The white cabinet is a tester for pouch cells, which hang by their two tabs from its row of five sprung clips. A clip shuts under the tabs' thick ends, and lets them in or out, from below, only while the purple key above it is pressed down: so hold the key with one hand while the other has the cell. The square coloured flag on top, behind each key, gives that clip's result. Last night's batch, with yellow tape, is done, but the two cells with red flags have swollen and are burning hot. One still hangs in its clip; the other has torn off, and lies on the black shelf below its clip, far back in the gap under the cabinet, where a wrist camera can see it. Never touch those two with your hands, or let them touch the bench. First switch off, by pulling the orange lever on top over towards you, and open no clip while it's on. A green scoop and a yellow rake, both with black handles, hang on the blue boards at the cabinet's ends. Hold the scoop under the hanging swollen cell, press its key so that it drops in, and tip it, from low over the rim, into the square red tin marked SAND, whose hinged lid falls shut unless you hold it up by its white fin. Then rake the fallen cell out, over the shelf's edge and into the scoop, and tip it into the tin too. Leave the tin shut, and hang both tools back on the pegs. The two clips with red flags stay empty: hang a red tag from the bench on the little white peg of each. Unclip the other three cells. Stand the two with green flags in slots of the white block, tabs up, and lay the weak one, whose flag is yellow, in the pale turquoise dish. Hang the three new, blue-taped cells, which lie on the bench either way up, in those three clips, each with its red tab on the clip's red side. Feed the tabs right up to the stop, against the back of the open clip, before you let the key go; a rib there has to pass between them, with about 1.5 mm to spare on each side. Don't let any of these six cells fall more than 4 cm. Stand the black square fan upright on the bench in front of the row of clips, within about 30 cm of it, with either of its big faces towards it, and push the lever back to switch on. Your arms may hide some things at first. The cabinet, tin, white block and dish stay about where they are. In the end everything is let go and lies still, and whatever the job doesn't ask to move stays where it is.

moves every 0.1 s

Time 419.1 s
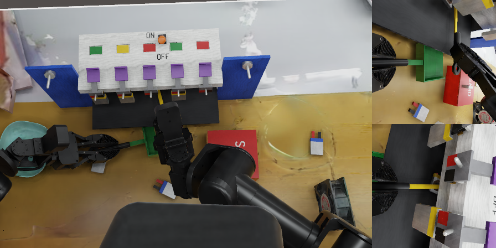C574 R487753322481571568596500527014e570693235 L456766305580557519523500403014e393670235

R500508501e501498510
R499504501e502498509
R501502501
R502501494
R504501489
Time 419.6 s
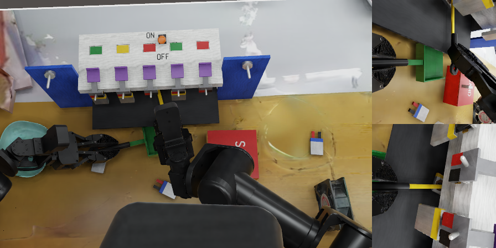C574 R487755321481571567596500527014e571692237 L456766305580557519523500403014e393670235

R504501485499499500490
R503500485e511498498
R504500485e512498499
R503499486500498500490
R503499485
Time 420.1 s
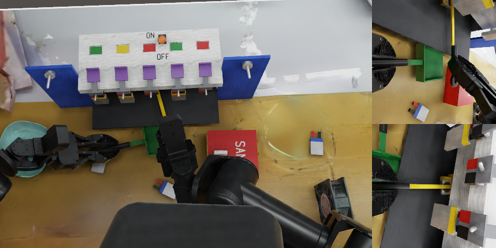C574 R489755314480572567596500529014e576692234 L456766305580557519523500403014e393670235

R503500484
R503501484499499500490
R503500485
R504500485500498499490
R503500484
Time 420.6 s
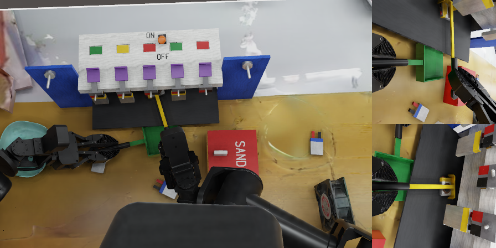C574 R490754307479572566595500531014e580691231 L456766305580557519523500403014e393670235

R504500484499499499490
R503499485498499500490
R503498485
R504498485498499499490
R503498484497499499490
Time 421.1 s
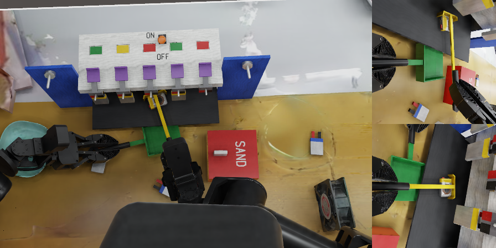C574 R492753300479574563595500532014e583691228 L456766305580557519523500403014e393670235

R503497485497499499490
R504497485
R504497486498499499490
R504498485497498499490
R503497485
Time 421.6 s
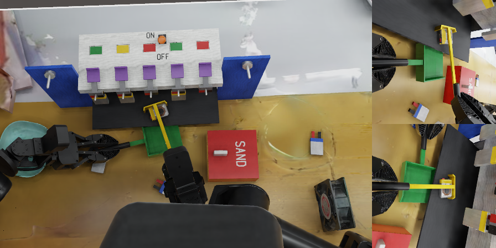C574 R493752293479577560594500534014e585690226 L456766305580557519523500403014e393670235

R504497486498499499490
R503497485
R503497485498499499490
R504498485497499499490
R502499490
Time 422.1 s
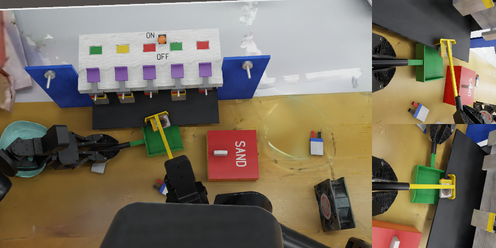C574 R495750286479580557594500535014e587689223 L456766305580557519523500403014e393670235

R502498492
R503498491499499499490
R502498490
R501499495
R500500497
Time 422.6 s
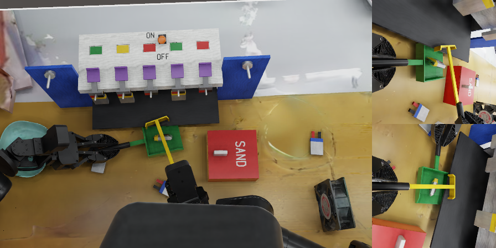C574 R495750283479580556593499536014e588689222 L456766305580557519523500403014e393670235

R503495498
R505490498
R507487499
R507487500
R507487499
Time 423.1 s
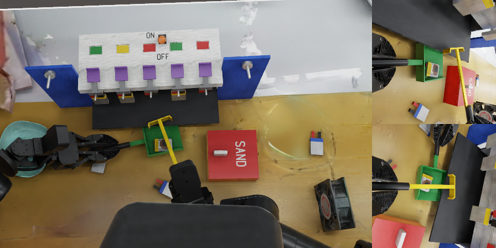C574 R498744282479580556593499536014e590688222 L456766305580557519523500403014e393670235

R507486499
R504492500
R502497501
hold
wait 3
R499500500e500500499
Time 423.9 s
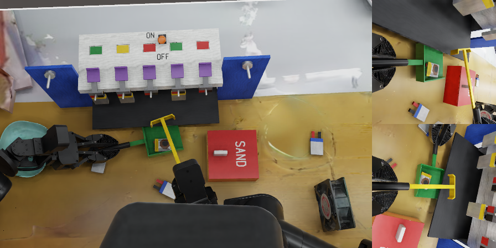C574 R499742282479580556593499536014e592687222 L456766305580557519523500403014e393670235

R497499501502498501490e501499499
R494497503504495502490e503499499
R491496502506493502490e504498499
R489495502507490502490e505498498
R487494500508488502490e506497498
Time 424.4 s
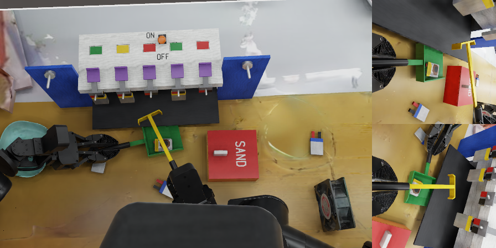C574 R495740284470574560588498547014e594686221 L456766305580557519523500403014e393670235

R487493499509486501490e507496498
R486494496510484501490e508496498
R487494493510483500490e509495497
R488495490509482498490e509495497
R489496487509481497490e508495497
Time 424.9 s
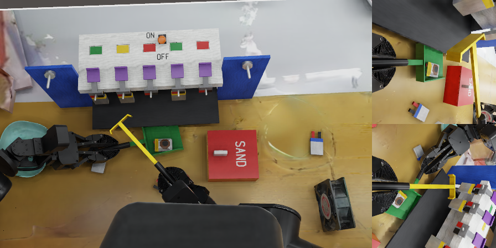C574 R488736283452563561570486570014e598684220 L456766305580557519523500403014e393670235

R492497486508481496490e509494497
R495500483507481495490e510494497
R498501484506482494490e509494497
R501503483505483493490e509494497
R503503484505484493490e508494498
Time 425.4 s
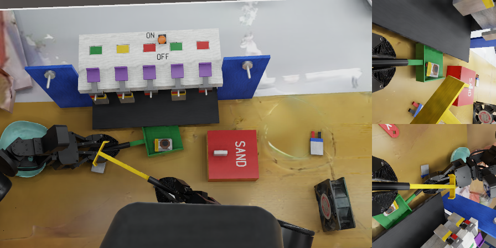C574 R487736276440562550541470586014e602681218 L456766305580557519523500403014e393670235

R506503485504486493490e508494498
R507504486503488493490e507495498
R507503489502491493490e505496499
R507503491502493494490e504497499
R504501494502494496490e504497499
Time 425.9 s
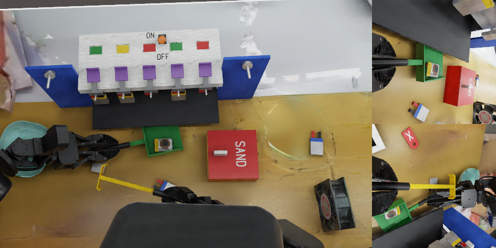C574 R490738271440567543522462590014e605679218 L456766305580557519523500403014e393670235

R503501495501496498490e503498499
R500500497e501499499
hold
hold
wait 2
R498498501e500500500
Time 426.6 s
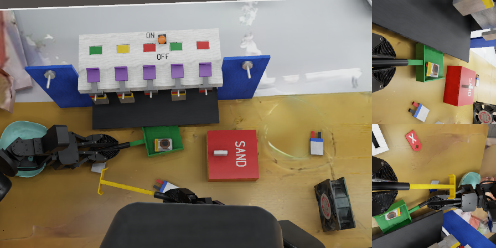C574 R491738270440568542519462590014e605678217 L456766305580557519523500403014e393670235

R495492506502499502490e500500500
R490483513505497504490e500500501
R485474520508495506490e500501502
R482468523511493507490e499501503
R480462525513491506490e498502504
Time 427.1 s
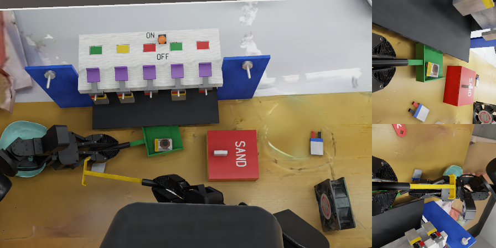C574 R484727277430557543514452586014e605679218 L456766305580557519523500403014e393670235

R481458524515489505490e498502505
R481454522518487505490e499501506
R484454517521484502490e499501506
R488460513522483498490e498502506
R493467510524483494490e498502506
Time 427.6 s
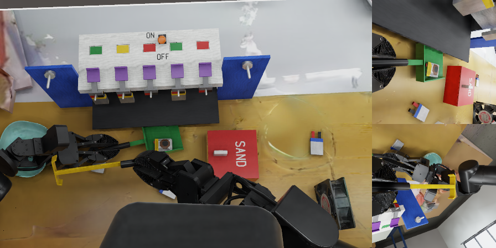C574 R476706285418543538492425566014e604680221 L456766305580557519523500403014e393670235

R498475508525483490490e498502506
R504486507525483486490e498502507
R511496509526484482490e498501507
R519507514526486478490e498501507
R527515520525489474490e498501507
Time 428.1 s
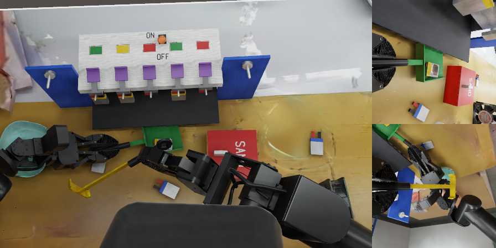C574 R481704288424555535449417520014e603680223 L456766305580557519523500403014e393670235

R536520527524492472490e498501507
R544521532522494470490e499501506
R551520537521497469490e499501506
R555515541520499470490e499500505
R558511540517501471490e500500504
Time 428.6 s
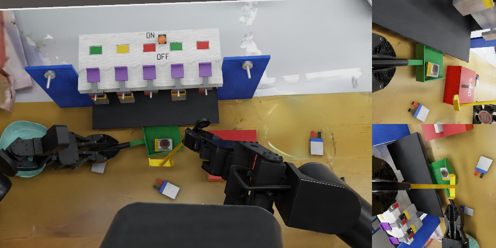C574 R507715303459574553410457491014e603680226 L456766305580557519523500403014e393670235

R558506540516503473490e500500504
R555501536514504476490e500500503
R549498530511504480490e500500503
R541495524509504484490e500500503
R531495518506504488490e499500502
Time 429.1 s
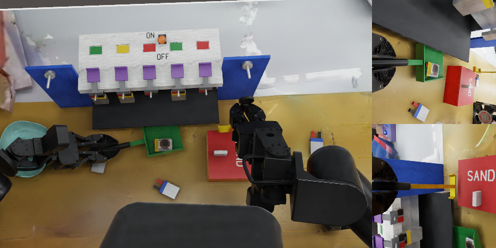C574 R532715317492573568400496492014e603680227 L456766305580557519523500403014e393670235

R517496510503502493490e499501502
R506498505502501497490e499500501
R502499502
hold
hold
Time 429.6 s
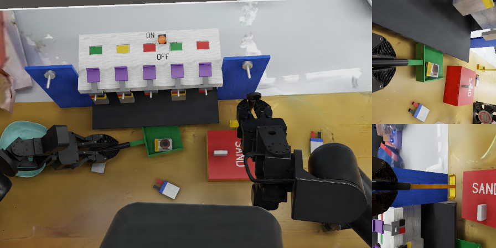C574 R535714318496571570400501494014e603681228 L456766305580557519523500403014e393670235

hold
R500502504 L501499496
R499505508 L501499491
R499507510 L501499488
R499507510 L501500487
R499507510 L502500487
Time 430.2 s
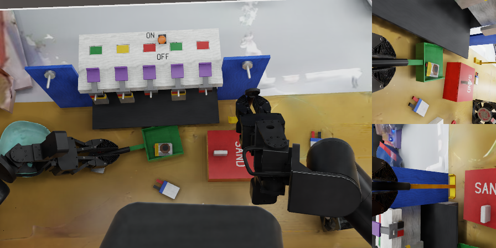C574 R535717322496571570400500494014e602681230 L456765301580557520524500403014e391668233

R499507510499500500490 L502500487
R498507510 L501495490
R498507510 L500490494501501499490
R499507510 L500487497
R499507509 L501487497501500498490
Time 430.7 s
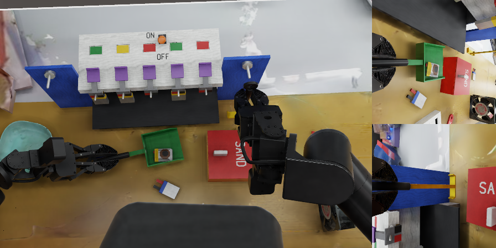C574 R535720327496572569400500494014e600682233 L456761298581556519523501403014e388665231

R499506510 L501486498501500498490
R498506510 L500486497500500498490
R499505511 L500486498500500498490
R499504511 L500487498501500498490
R499504512 L501487497
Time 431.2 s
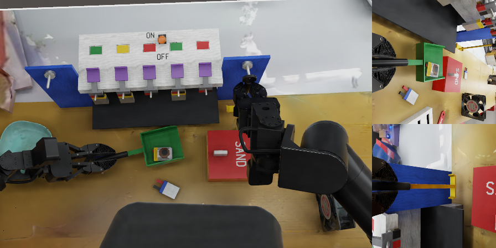C574 R534723332496572569400500494014e598683236 L456755297583553520523501403014e385662229

R498504512 L500487498501500498490
R498504510 L500492499
R498503509 L500497499
R499503508
R499503507
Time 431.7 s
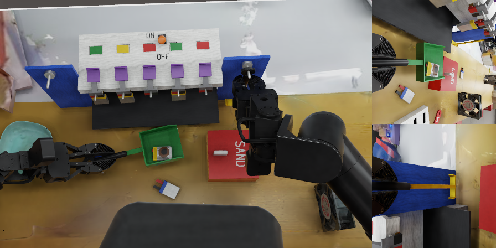C574 R534724336496572569400500494014e597683239 L456752296583551520523501403014e383660228

R499503504
R499504502
R499503500
R499503499
R500503499
R499503499
R499502499499500500520
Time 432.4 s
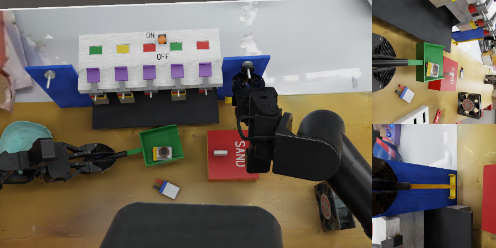C574 R534725338496572570400500494014e596683239 L456752296583551520523501403014e383660228

R500502499499500500520
R500502499499500500518
R500501499499500500508
hold
hold
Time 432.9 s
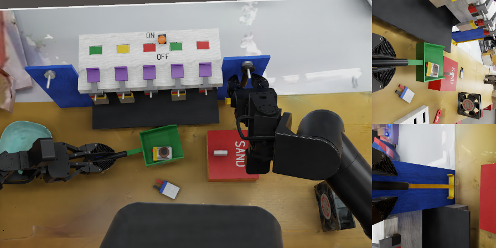C574 R534725337496572569400500494033e596683239 L456752296583551520523501403014e383660228

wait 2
R501500495
R501501490
R501501491
R501500492
R501499491
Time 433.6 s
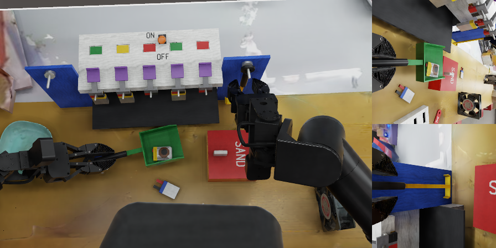C574 R534725333496573569400500494033e597683237 L456752296583551520523501403014e383660228

R501500491
R502497493
R502495495
R501494495
R500495495
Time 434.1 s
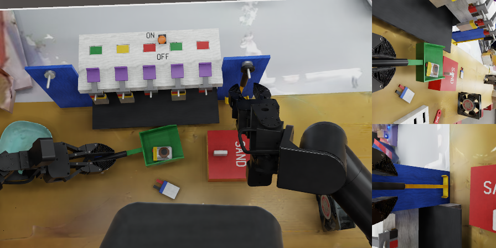C574 R534724330496573569400500494033e598683235 L456752296583551520523501403014e383660228

R500495496
R500497497
R501497497
R501497497
R501496497
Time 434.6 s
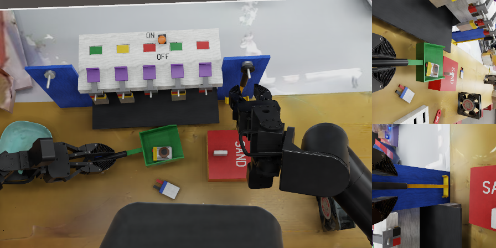C574 R534722329496573569400500494033e599683234 L456752296583551520523501403014e383660228

R500496498
R500496498
R500496498
R500496498
R501496498
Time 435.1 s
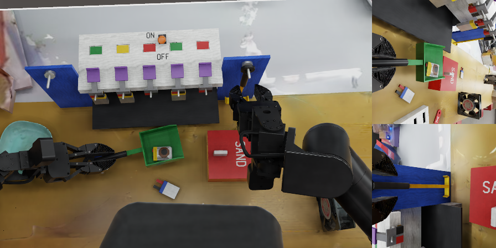C574 R534720328496573569400500494033e599682234 L456752296583551520523501403014e383660228

R501497498
R501496498
R500497497
R500497498
R500499498
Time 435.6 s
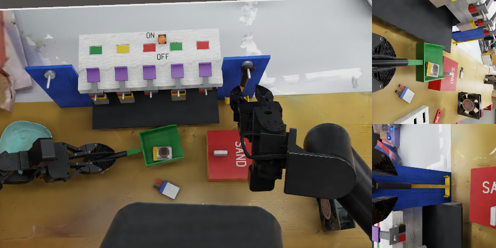C574 R534718327496573569400500494033e599682234 L456752296583551520523501403014e383660228

hold
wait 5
R499500500500500501500e501500500
R495502499499503504500e500500499
R490505496497507508500e499501499
R485510492493509511500e497502499
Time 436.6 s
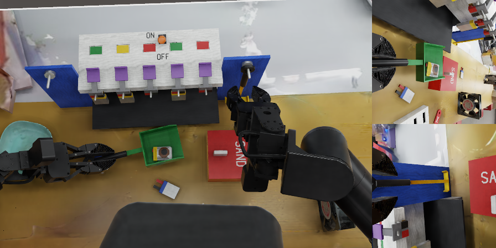C574 R532719327495574567400492501033e599682234 L456752296583551520523501403014e383660228

R484514490491511514500e497502499
R485515490490514515500e497502499
R487519486488516514500e497502499
R490522484487516512500e496503499
R492523483487516511500e496503498
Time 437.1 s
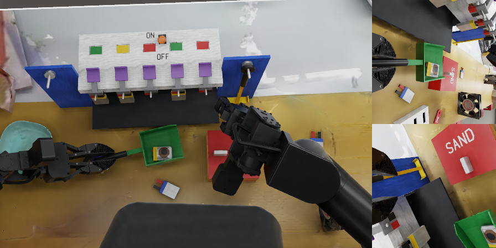C574 R526727321491583555410470531033e598683233 L456752296583551520523501403014e383660228

R494523483488516510500e497502498
R496521483489513508500e497502499
R498517485491510505500e498501499
R500511491494506502500e498501500
R498506496497502501500e498501501
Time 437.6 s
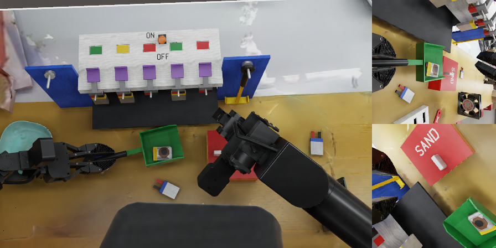C574 R525735315491589544420467551033e597684233 L456752296583551520523501403014e383660228

R499502500
hold
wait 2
R499501499499501501500e499500501
R497501499498503502500e498501502
R496502500497506504500e497501504
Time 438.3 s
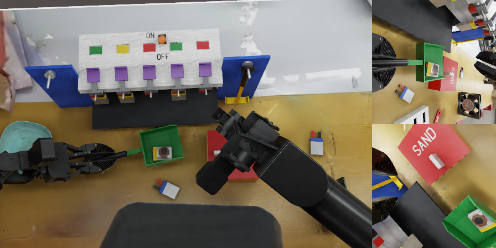C574 R524736315490590542423466554033e596684233 L456752296583551520523501403014e383660228

R494503500495509506500e496501506
R493505499492512508500e495501508
R493507498491514508500e494501510
R494509497490516508500e494501511
R494511494488517508500e494501511
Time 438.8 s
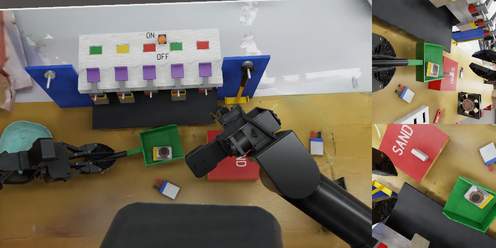C574 R521739313486594531445466576033e595684237 L456752296583551520523501403014e383660228

R496513492487518507500e494501512
R498514490486518506500e494500512
R499515487486518505500e494500512
R500514487486518504500e494500512
R501514485487517503500e494500511
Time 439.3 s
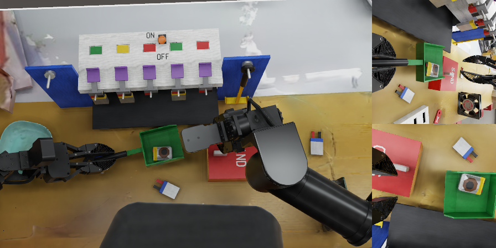C574 R521747307483598513477484596033e592684243 L456752296583551520523501403014e383660228

R502512486488515501500e494500510
R502511485489513500500e494500509
R501509488491511500500e496499508
R501507490493508500500e497499506
R500503495496504500500e498500503
